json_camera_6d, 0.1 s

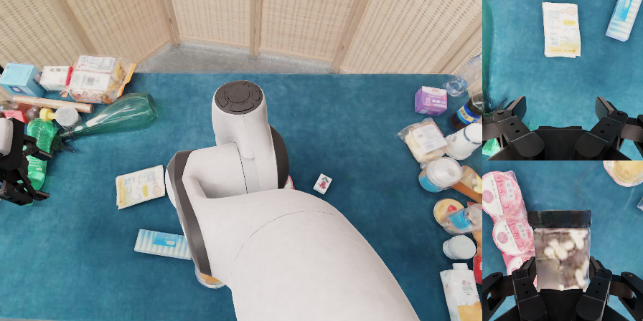R 2 38 767, 2 40 92, -94 32 -12, 60. L -432 36 722, 26 33 90, 18 90 -39, 85. Camera 845, -2 -39 -92
{"right": {"position": [0.002, 0.038, 0.767], "rotation": [0.339, 0.861, -0.378, -0.941, 0.318, -0.120], "gripper": 0.060}, "left": {"position": [-0.432, 0.036, 0.722], "rotation": [0.947, -0.269, -0.176, 0.185, 0.903, -0.387], "gripper": 0.085}}

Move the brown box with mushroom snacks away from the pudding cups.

{"right": {"position": [0.005, 0.036, 0.769], "rotation": [0.352, 0.859, -0.371, -0.936, 0.331, -0.123], "gripper": 0.020}, "left": {"position": [-0.432, 0.036, 0.722], "rotation": [0.947, -0.269, -0.176, 0.184, 0.903, -0.387], "gripper": 0.085}}
